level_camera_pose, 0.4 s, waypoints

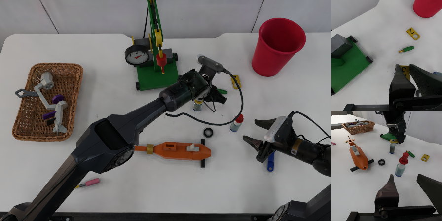R 264 787 297, -66 51 55, 64 -1 77, 62. L 118 775 438, 24 87 42, 86 1 -51, 27. Camera 853, -1 90 43, 100 2 0
R566697324434551555564499577062 L529694360524587542586501449027

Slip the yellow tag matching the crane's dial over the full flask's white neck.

L529697360525587543586501449000
